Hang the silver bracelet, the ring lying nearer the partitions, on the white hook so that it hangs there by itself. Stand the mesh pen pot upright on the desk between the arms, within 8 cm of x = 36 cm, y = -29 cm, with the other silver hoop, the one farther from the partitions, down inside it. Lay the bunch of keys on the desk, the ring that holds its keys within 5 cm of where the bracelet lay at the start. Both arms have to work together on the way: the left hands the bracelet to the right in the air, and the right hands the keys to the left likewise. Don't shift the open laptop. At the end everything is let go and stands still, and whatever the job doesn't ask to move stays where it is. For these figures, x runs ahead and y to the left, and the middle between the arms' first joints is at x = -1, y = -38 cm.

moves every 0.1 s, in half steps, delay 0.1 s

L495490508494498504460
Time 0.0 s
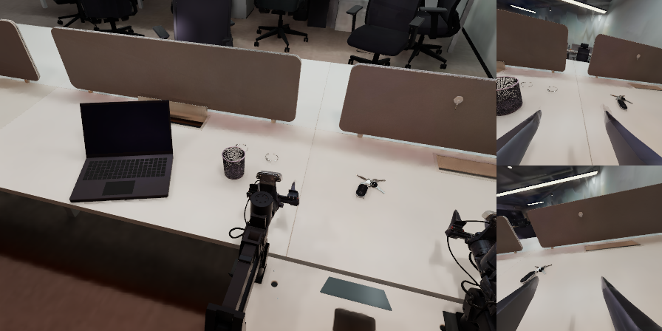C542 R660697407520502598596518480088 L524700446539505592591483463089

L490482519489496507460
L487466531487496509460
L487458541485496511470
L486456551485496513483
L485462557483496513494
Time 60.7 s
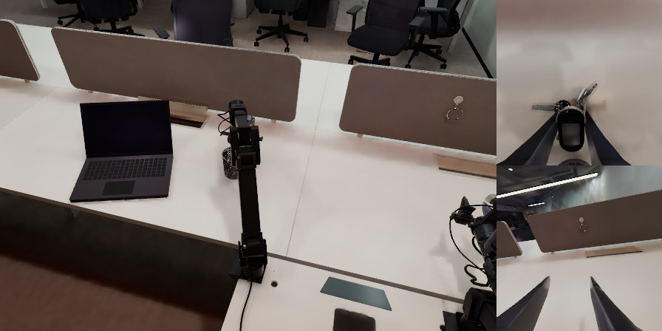C542 R662688414520501598596518480055 L493732527510593535596500473035

R500508502 L500516496
R500506500 L500516496
R500504500 L498518496
R500506500 L498518496
R500508500 L500516496
R500508502 L500516496
R500508502 L498518496498500498516
R500506500 L498516496498500498516
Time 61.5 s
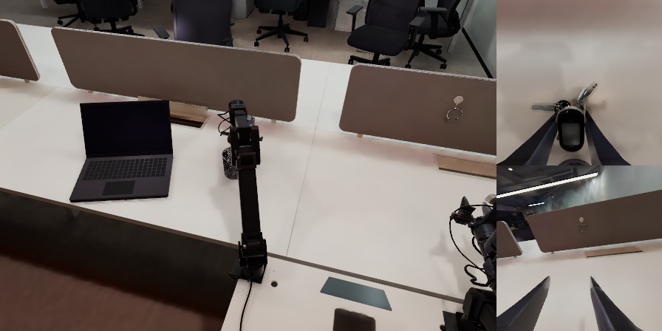C542 R662689414520501598596518480055 L493732527510593535596500473036

R500504500 L500516496498500498513
R500506500 L502510500
R500508500 L502508500
R500508500 L502506502
R500508502 L502506502
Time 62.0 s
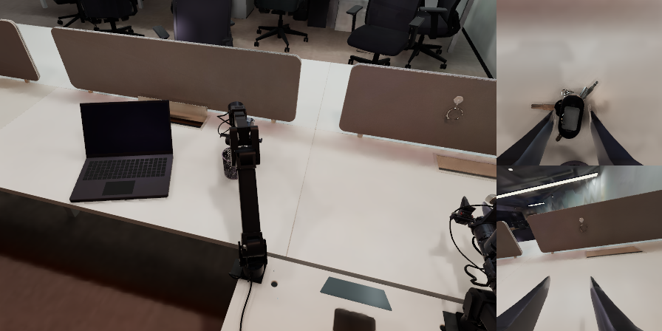C542 R662688414520501598596518480055 L492733526510593534596500473049

R500508502 L502488502
R500506500 L502472502504500500500
R500506500 L502442502510500499500
R500506500 L502418502514500499500
R500508502 L504410498512498499500
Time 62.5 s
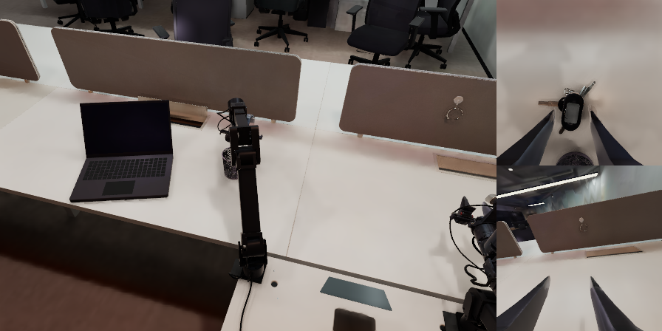C542 R662688414520501598596518480055 L493724526509592539596501473049

R500508502 L503420492510496497500
R500506500 L504432474502488496483
R500504500 L505438461496482496483
R500506500 L506450445488476497490
R500508500 L505456437484474495500
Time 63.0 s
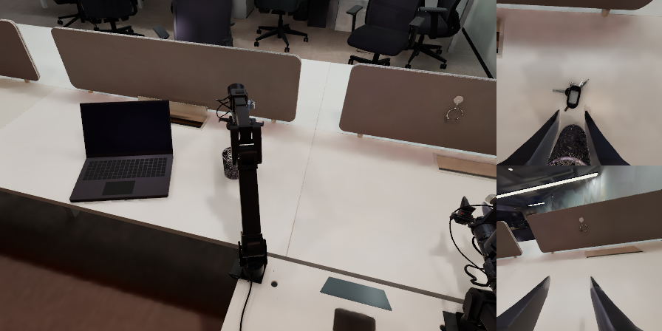C542 R662688414520501598596518480055 L493707520507591540598501482033

R500508502 L504466431482472496500
R500508502 L504474427480470496500
R500506500 L500488454486478499500
R500504500 L502500456484482499500
R500506500 L500506454482480499500
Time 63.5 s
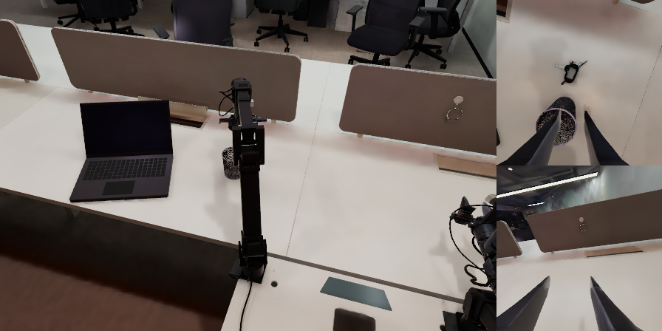C542 R662688414520501598596518480055 L494701507502595530600497500033

R500508502 L502502450482480499500
R500508502 L499500468490486501500
R500506500 L500508476490490501500
R500504500 L500514478488490501500
R500506500 L500518478488492501500
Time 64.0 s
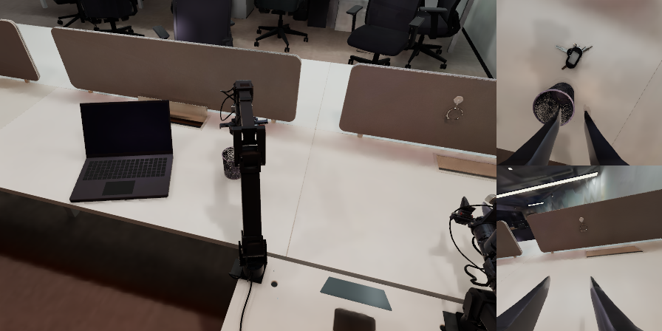C542 R662688414520501598596518480055 L494701499500598521599498510033

R500508502 L500516480490492501500
R500508502 L499514482492492501500
R500506500 L499510484492494501500
R500504500 L499510484492494503500
R500506500 L499512484492494503500
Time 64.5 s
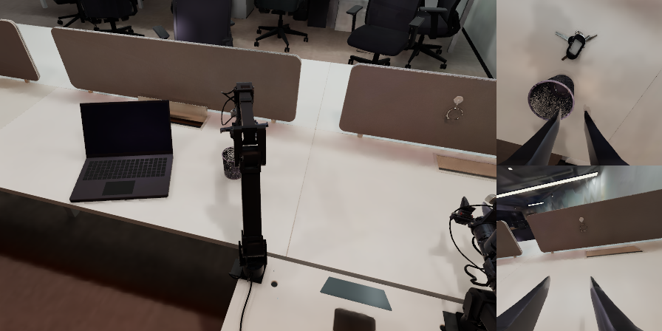C542 R662688414520501598596518480055 L494703496499599515599499515033

R500508500 L499510490494496500500
R500506500 L500504494
R500508502 L500502496
R500508502
R500506500
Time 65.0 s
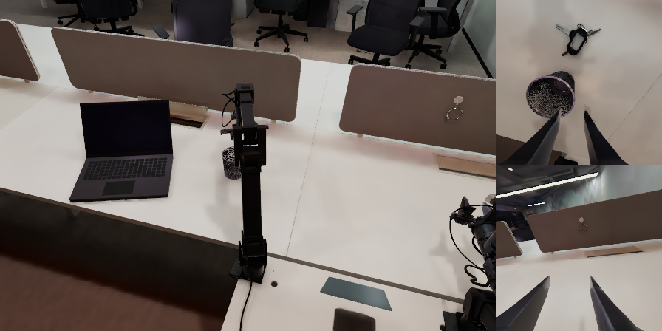C542 R662689414520501598596518480055 L494704495499599512599499516033

R500506500
R500506500
R500506502
R500508502
R500506500
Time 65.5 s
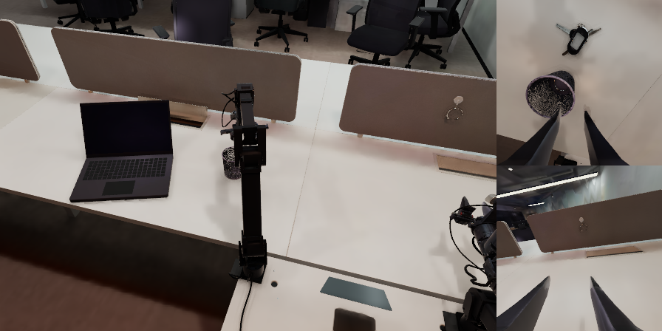C542 R662689414520501598596518480055 L494704494499599512599499516033

R500504500
R500506500
R500508502
R500508502
R500506500 L501522508
R500504500 L499542514
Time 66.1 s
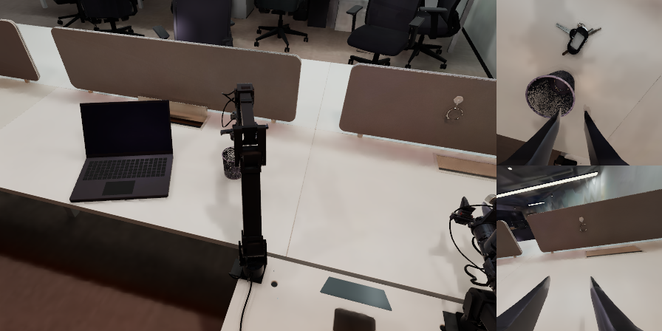C542 R662689414520501598596518480055 L494706494499599511599499516033

R500506500 L499554516
R500508500 L499558512
R500506502 L499548508
R500508502 L499534510
R500506500 L499518510
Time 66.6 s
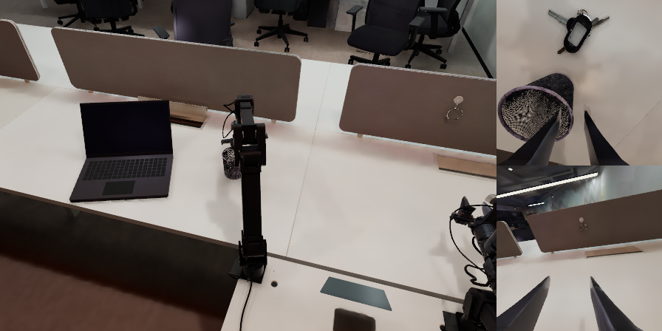C542 R662689414520501598596518480055 L494717495499599511599499516033

R500504500 L499508506
R500506500 L500504504502500502468
R500508502 L500502504502500502468
R500508502 L500498506502500500482
R500506500 L500498504
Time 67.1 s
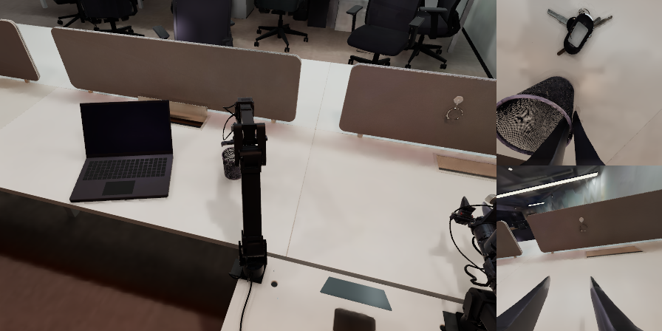C542 R662689414520501598596518480055 L494718495498599511599501517004

R500504500
R500506500 L502500504
R500506500 L502490504
R500508502 L502482504
R500508502 L502470504
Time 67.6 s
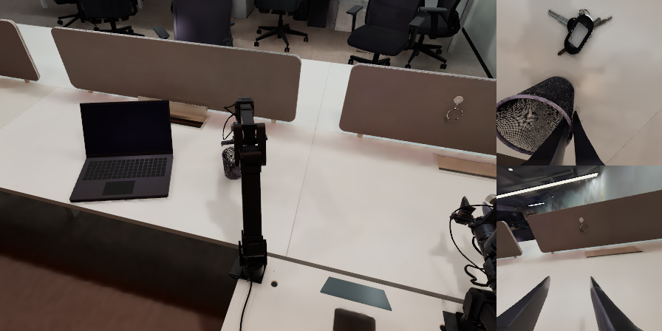C542 R662688414520501598596518480055 L494717496498599512599500517004

R500506500 L502464502
R500506500 L502462502
R500506500 L502462502
R500508502 L502480500
R500508502 L504494498
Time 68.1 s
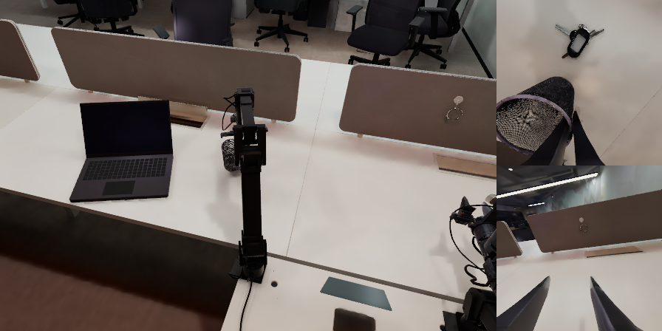C542 R662688414520501598596518480055 L494708496498599513599500517004

R500506500 L504502500
R500504500 L502502504
R500506500 L502502504
R500508500 L502502504
R500508502 L502502504
R500508502 L502502504
R500506500 L502502504
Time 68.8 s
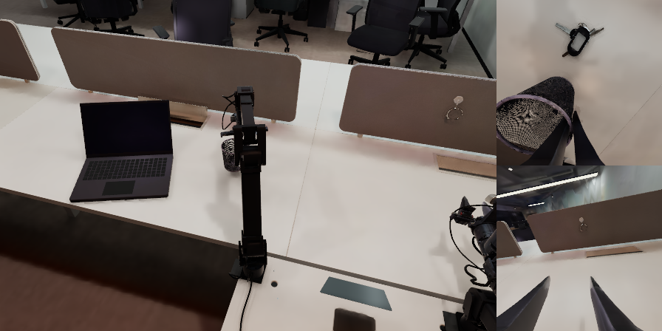C542 R662689414520501598596518480055 L494708496498599512599500517004

R500504500 L502502504
R500506500
R500508502
R500508502
R500506500 L517500493500504500497
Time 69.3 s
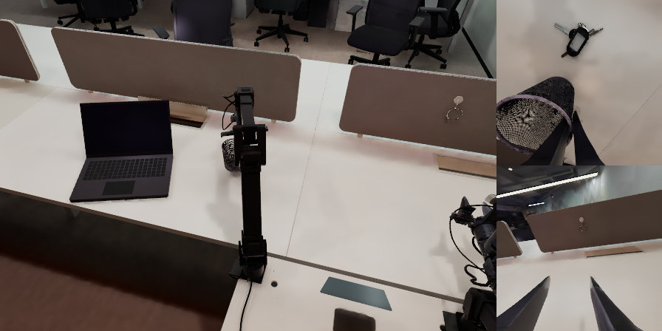C542 R662689414520501598596518480055 L494708496498599512599500516004

R500504500 L535500485500508500497
R500506500 L554498473500512500497
R500508500 L562492471502514502497
R500508502 L566494470504516502497
R500508502 L564496471504514502497
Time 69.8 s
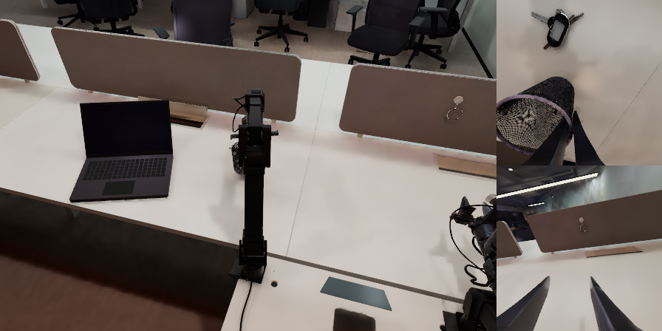C542 R662688414520501598596518480055 L507709490500599511600499506004

R500506500 L562496471502514502497
R500504500 L560496471502514502497
R500506500 L560498471502514502497
R500508502 L560498471502514502497
R500508502 L562498471502514502497
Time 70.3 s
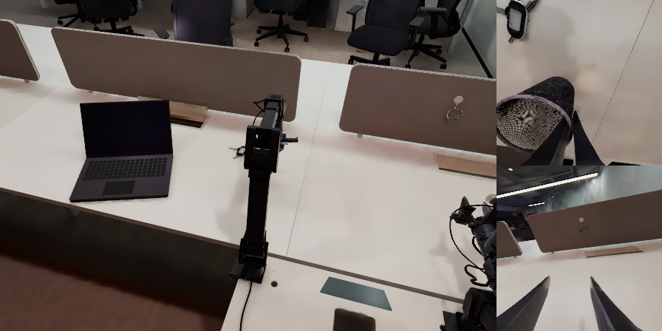C542 R662688414520501598596518480055 L523709483502599511600499493004

R500506500 L562498469502514502497
R500504500 L562498469502514502497
R500506500 L560498471502514502497
R500508500 L560500471502514502497
R500506500 L560500469502514502497
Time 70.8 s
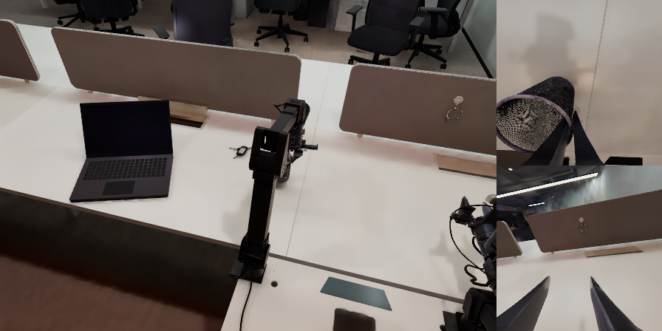C542 R662688414520501598596518480055 L539709475503599511598499479004

R500508502 L560500469502514502497
R500508502 L560500471502514502497
R500508500 L560502471502512502497
R500506500 L562504471502512502497
R500506500 L562506473502514502497
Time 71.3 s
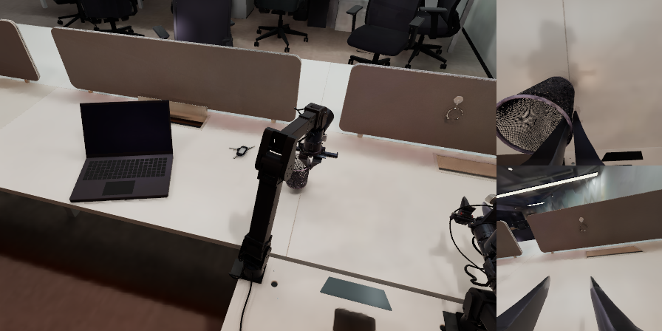C542 R662688414520501598596518480055 L555709467505599511594499467004

R500508502 L562506475502514502497
R500508502 L562508475502514502497
R500506500 L562508473502514502497
R500504500 L562510473502514502497
R500506500 L560510475502514502497
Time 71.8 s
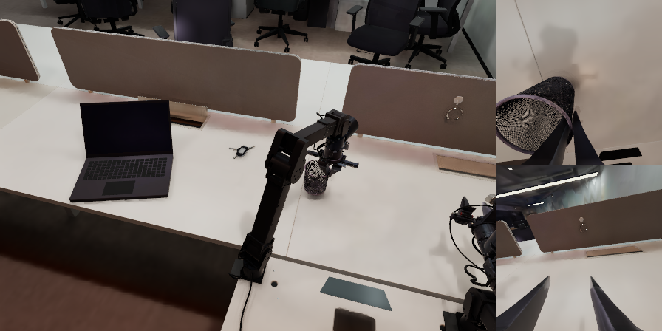C542 R662688414520501598596518480055 L571711460506599510589499455004

R500508502 L535506485502508502497
R500508502 L529508488502506502497
R500506500 L531510489502506502497
R500504500 L537512485502508502497
R500506500 L523506490
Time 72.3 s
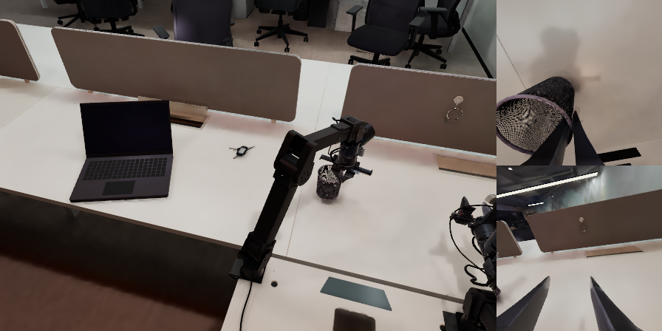C542 R662688414520501598596518480055 L581714456506599510585500448004

R500506500 L516508495502502500497
R500508500 L514512497502502500497
R500508502 L516514497
R500508502 L512512495500504502497
R500506500 L508512495
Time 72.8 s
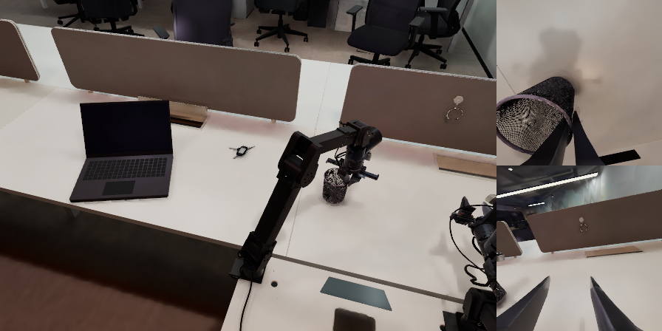C542 R662689414520501598596518480055 L584716454507599509584499446004

R500506500 L510510495
R500506500 L512510497502502500497
R500508502 L510508497
R500508502 L504504500
R500506500 L498504500
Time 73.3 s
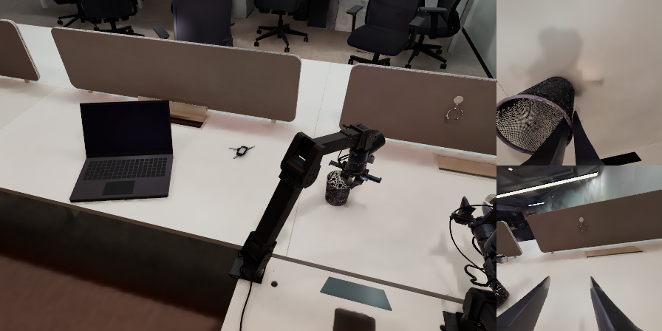C542 R662689414520501598596518480055 L587718453508599510583499444004

R500504500 L498504500
R500506500 L498504500
R500508502 L498504500
R500508502 L498504500
R500506500 L498504500
R500504500 L498504500
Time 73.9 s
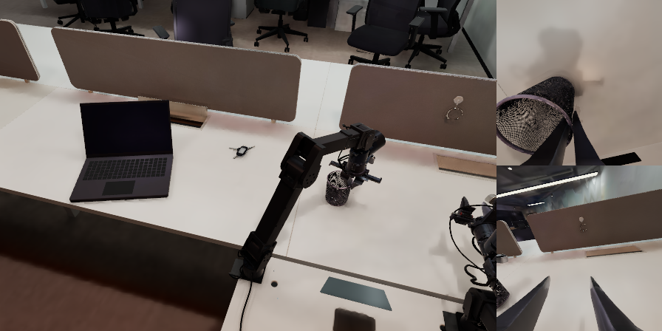C542 R662689414520501598596518480055 L587718453508599510583499444004

R500506500 L498504500
R500508500 L498504500
R500506502
R500508502
R500506500
R500504500
R500506500
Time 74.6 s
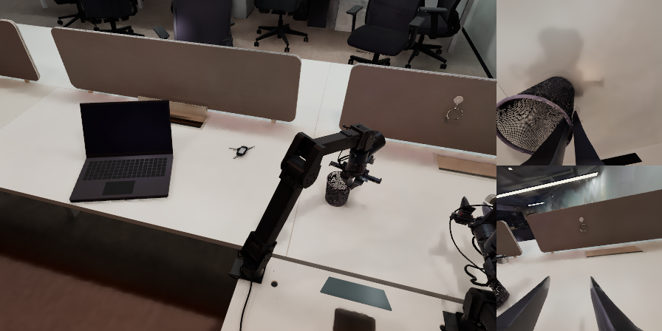C542 R662688414520501598596518480055 L586718453507599510583500445004

R500508502
R500508502 L498500500500502500523
R500506500 L498500500500502500523
R500504500 L500498500500502500517
R500506500
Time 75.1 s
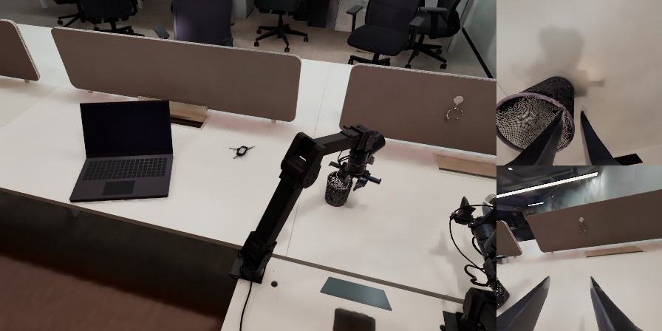C542 R662688414520501598596518480055 L586719453507599510583500445026

R500506500
R500506502
R500508502
R500508500 L500484500
R500504500 L498472500
R500506500 L498448498
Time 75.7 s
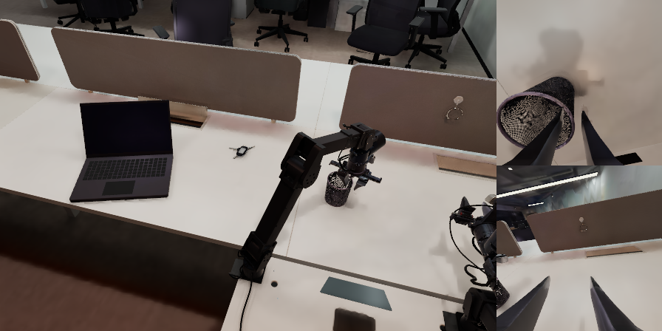C542 R662688414520501598596518480055 L587716454507599511583500444026

R500506502 L498432496
R500506502 L481422484506500498500
R500506500 L461422469512498495500
R500504500 L463442471513498493500
R500506500 L476468482511498491500
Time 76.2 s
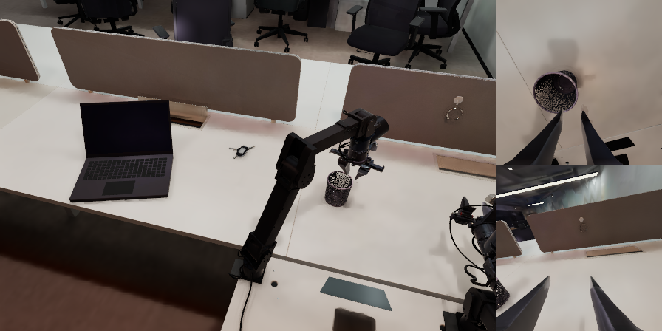C542 R662688414520501598596518480055 L582698450511598517583500444026

R500506502 L485494491508498495500
R500508502 L490494495508500495500
R500506500 L491490493507500493500
R500504500 L491490493507500493500
R500506500 L492490495506498496500
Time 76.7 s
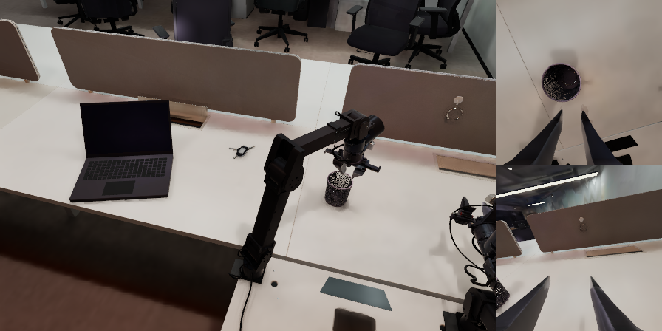C542 R662688414520501598596518480055 L579697447515597522582500443026

R500506500 L492492497506498496500
R500506502 L496496498
R500508502
R500506500
R500504500
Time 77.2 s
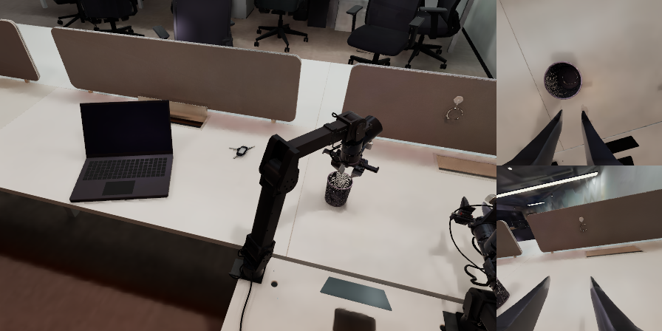C542 R662689414520501598596518480055 L578696447516596524583500444026

R500506500
R500508502
R500506502
R500506500
R500506500
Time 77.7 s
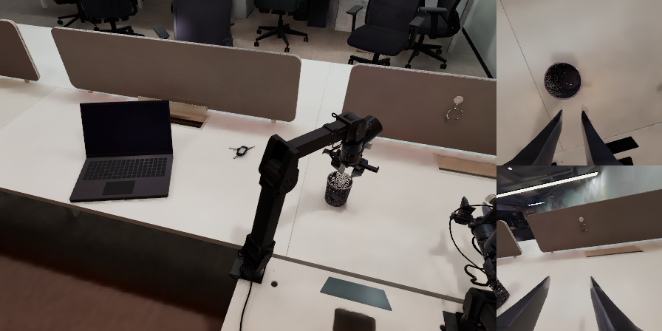C542 R662689414520501598596518480055 L578696447516596524583500444026

R500506500
R500506500
R500506500
R500508502
R500508502
R500506500
R500506500
R500506500
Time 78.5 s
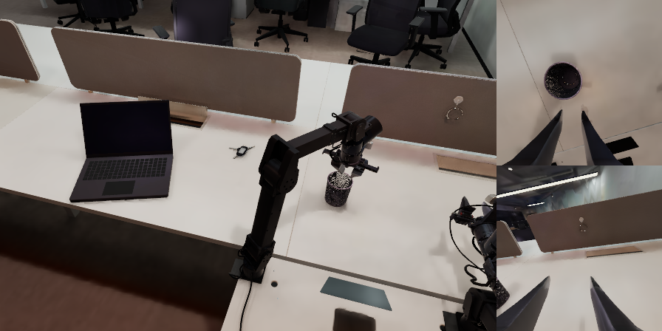C542 R662688414520501598596518480055 L578696447516596524583500444026

R500508502
R500508502
R500506500
R500504500
R500506500
R500508502
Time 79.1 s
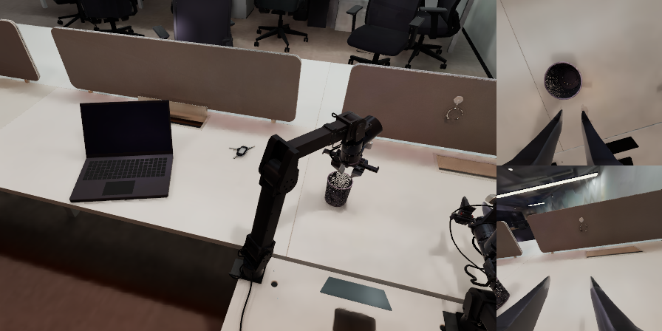C542 R662688414520501598596518480055 L578696447516596524583500444026

R500508502
R500506500
R500504500
R500506500
R500506500
R500508502
R500508502
R500506500
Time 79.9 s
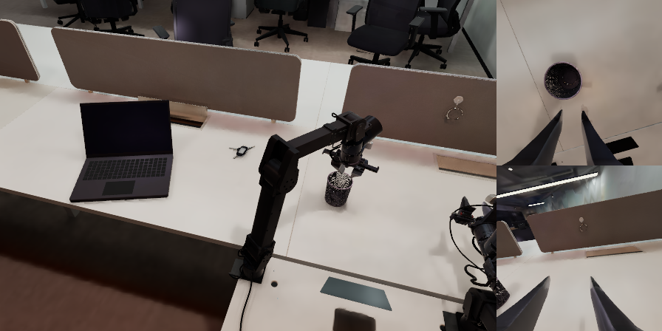C542 R662689414520501598596518480055 L578696447516596524583500444026

R500504500
R500506500
R500508502
R500508502
R500506500
R500504500
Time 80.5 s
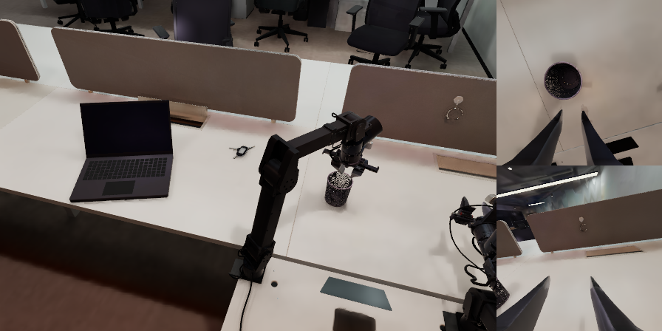C542 R662689414520501598596518480055 L578696447516596524583500444026

R500506500
R500508502
R500506502
R500506500
R500504500
R500506500
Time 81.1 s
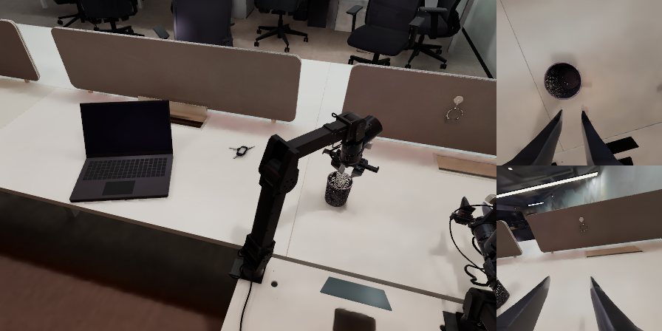C542 R662688414520501598596518480055 L578696447516596524583500444026

R500506500
R500506500
R500508502
R500508502
R500506500
R500506500
R500506500
R500506502
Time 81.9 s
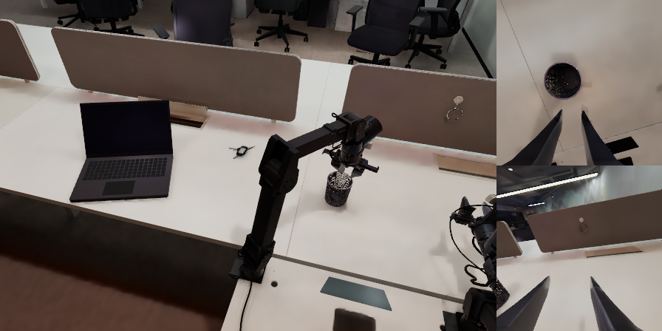C542 R662688414520501598596518480055 L578696447516596524583500444026

R500508502
R500506500
R500504500
R500506500
R500508502
R500508502
R500506500
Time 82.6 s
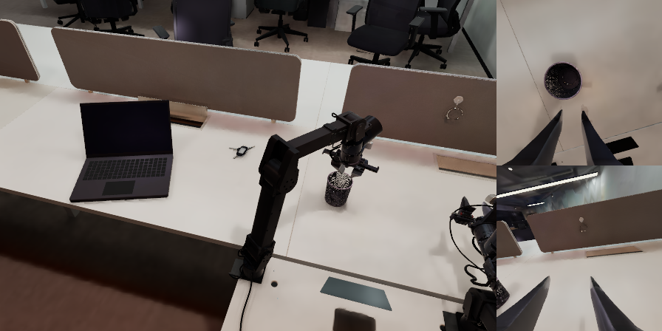C542 R662689414520501598596518480055 L578696447516596524583500444026

R500504500
R500506500
R500506500
R500506502
R500508502
R500506500
R500504500
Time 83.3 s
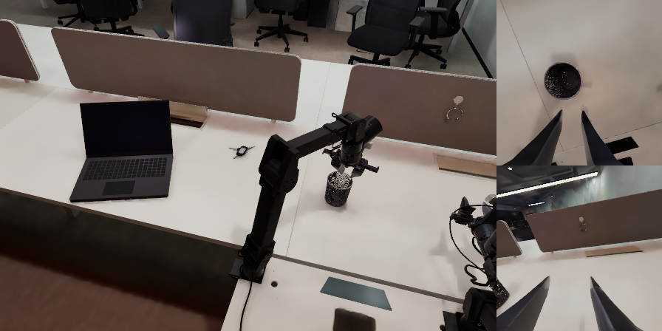C542 R662689414520501598596518480055 L578696447516596524583500444026

R500506500
R500508502
R500508502
R500506500
R500504500
R500506500
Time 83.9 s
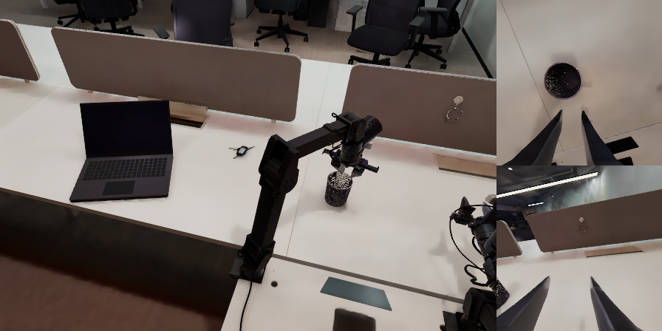C542 R662688414520501598596518480055 L578696447516596524583500444026

R500508502
R500506502
R500506500
R500506500
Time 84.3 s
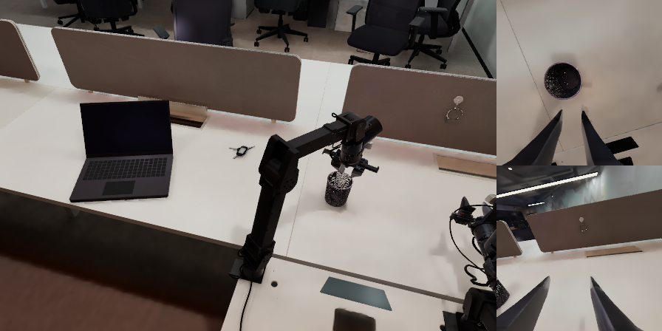C542 R662689414520501598596518480055 L578696447516596524583500444026

done
